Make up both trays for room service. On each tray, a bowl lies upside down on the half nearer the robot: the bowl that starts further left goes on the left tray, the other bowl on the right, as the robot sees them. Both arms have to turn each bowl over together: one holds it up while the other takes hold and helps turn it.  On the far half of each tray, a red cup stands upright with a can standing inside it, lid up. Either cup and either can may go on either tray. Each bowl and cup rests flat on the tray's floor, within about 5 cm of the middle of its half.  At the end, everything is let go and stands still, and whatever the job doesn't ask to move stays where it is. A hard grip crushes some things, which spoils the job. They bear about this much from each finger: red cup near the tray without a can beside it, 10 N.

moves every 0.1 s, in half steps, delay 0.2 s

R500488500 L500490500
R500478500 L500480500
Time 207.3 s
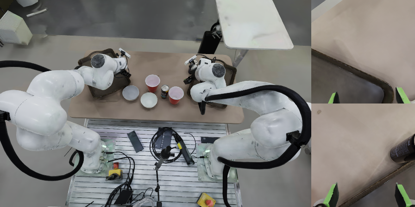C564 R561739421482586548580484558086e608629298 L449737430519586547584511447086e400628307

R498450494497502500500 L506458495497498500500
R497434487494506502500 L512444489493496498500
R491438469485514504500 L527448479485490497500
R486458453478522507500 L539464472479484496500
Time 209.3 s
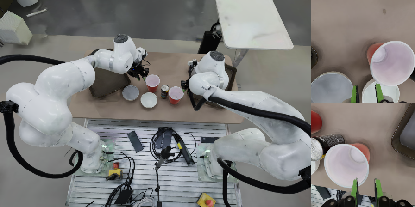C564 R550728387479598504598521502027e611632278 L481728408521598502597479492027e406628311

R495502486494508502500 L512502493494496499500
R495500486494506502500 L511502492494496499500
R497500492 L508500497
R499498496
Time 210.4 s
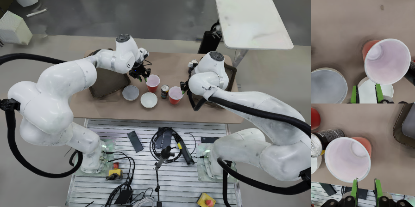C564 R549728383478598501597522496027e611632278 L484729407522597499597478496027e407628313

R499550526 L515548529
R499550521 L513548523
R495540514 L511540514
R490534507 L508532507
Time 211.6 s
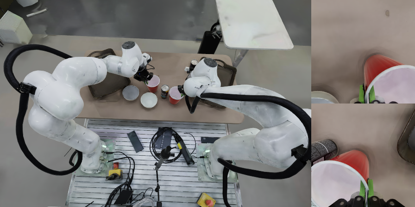C564 R547744388478597501597522496005e607629290 L488745412523597499597477496005e413630324

R487468503 L516472501
R491446502 L510450500
R499436498 L500436500
R504450499 L496448498
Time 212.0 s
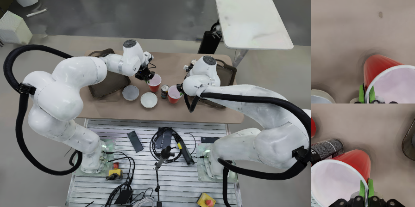C564 R545741389477597501597523496006e607629290 L490742412523597499597477496005e412630324

R504472502 L496468498
R502494503 L498494501
hold
hold
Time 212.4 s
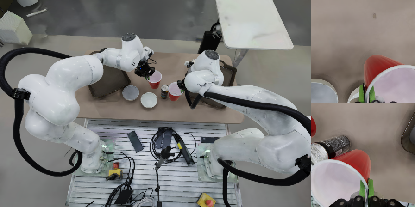C564 R545731388477597501597523496006e609630285 L490731412523597499597477496005e410629320

hold
hold
hold
hold
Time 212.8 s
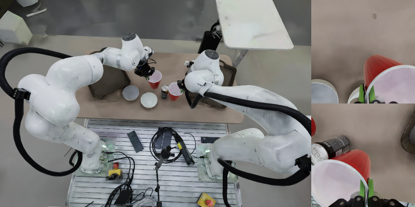C564 R545731388478597501597522496006e609630285 L490731412523597499597477496005e410629320

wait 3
R506500505 L491500504
R512500509 L483500508
R527502519 L463500518
R537502525 L450500523
R545500533 L439500526
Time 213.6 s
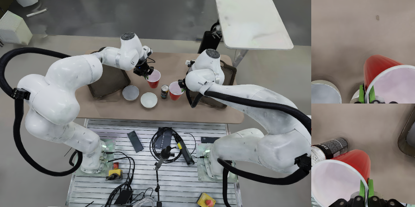C564 R547731390478598501597522496006e609630286 L488731414523597499597477496005e410629320

R545500533 L441500525
R545500533 L443500524
R547502532 L442498526
R545500533 L442498526
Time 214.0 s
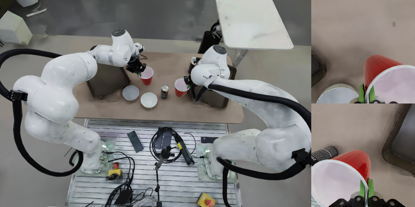C564 R555731396478598501597522496006e609630288 L477731419522597499597478496005e408629320

R545500533 L444498525
R545500533 L442500526
R547500532 L443500528
R547500532 L443500528
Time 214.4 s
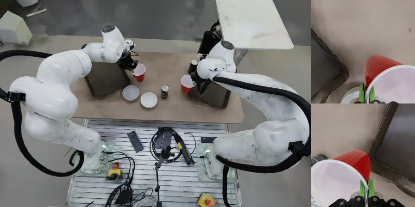C564 R567731404478598501597522496006e609629293 L462731426523597499597477497005e406629321

R545500533 L443500528
R544500534 L443500528
R545500533 L442500529
R545500533 L443500528
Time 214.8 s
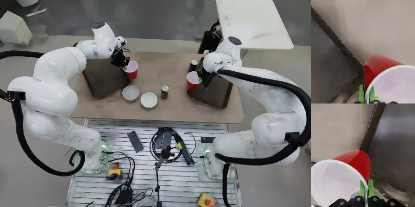C564 R577731411478598501597522496006e609629298 L450731432523597499597477497005e405629323

R545500533 L443500528
R547500535 L443500528
R547500535 L442500529
R545500533 L442500529
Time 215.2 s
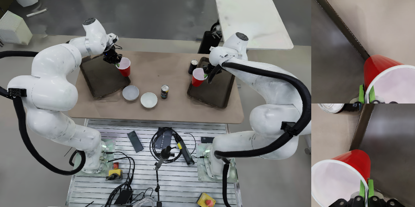C564 R586731417478598501597522496006e609629303 L439731438523597499597477497005e404630326

R544500532 L445500530
R545498533 L445500530
R547498535 L445500530
R545500536 L442500529
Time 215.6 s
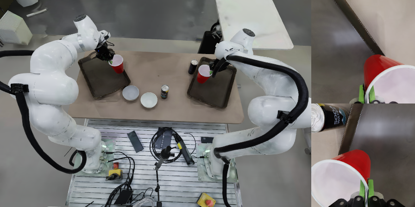C564 R596732424478598501597522496006e610629310 L426732444523597499597477497005e403631331

R544500534 L443500528
R544500534 L445498530
R544498534 L445498530
R544500534 L445498530
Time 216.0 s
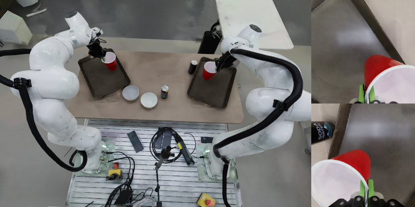C564 R608732433478598501598522496006e611630318 L411732451522597499597478497005e402633337

R544500534 L445500530
R543502533 L446500531
R541506534 L444502532
R536520531 L451512528
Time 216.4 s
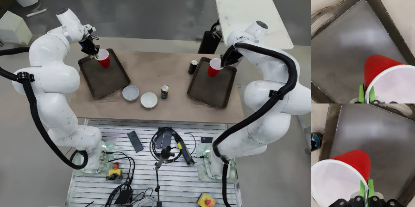C564 R617732439478598501598522496006e612632325 L400732456522597499597478497005e400635342

R527528525 L460520523
R515524516 L475520517
R506518511 L486520511
R501516504 L495522506
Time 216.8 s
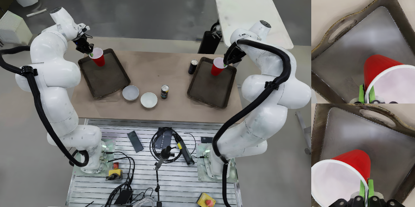C564 R626737445478598500598522496006e613635334 L388735462522597499597477497005e398639350

R501520504 L496524505
R501518504 L496520505
R500512503 L497514502
R500508503 L498510501
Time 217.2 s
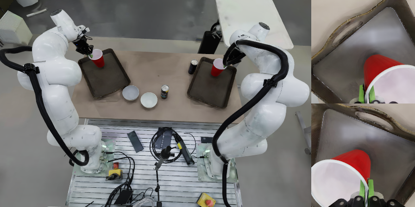C564 R627740446478598500598522496006e613636336 L387739463522597498597477496005e398640353

R498508501 L501512502
R497510502 L501514502
R497512502 L501516502
R497508502 L501510502
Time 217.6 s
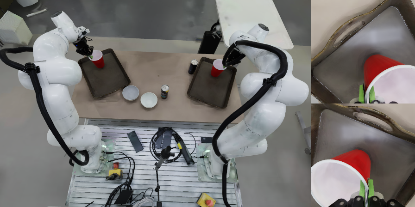C564 R627742446478598500598522496006e613637337 L386742464523597498597477496005e398641354

R497504502
hold
hold
hold
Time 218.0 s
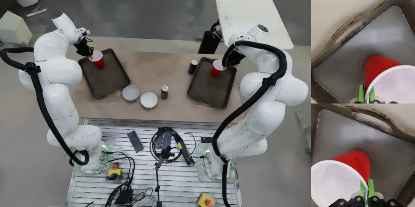C564 R627744446478598500598522496006e613637337 L386744464523597499597477496005e398641354

hold
hold
hold
hold
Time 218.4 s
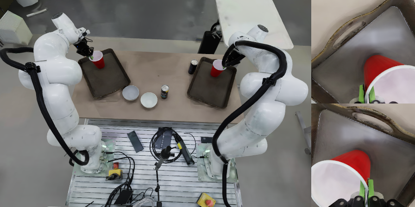C564 R627744447478598500597522496006e613637337 L386744464523597499597477496005e398641354

hold
R499500498500500500522 L500500500500500500521
R499500498500500500522 L500502500500500500521
R500500500500500500519 L500500500500500500519
R500500500500500500510 L500500500500500500510
L496482501
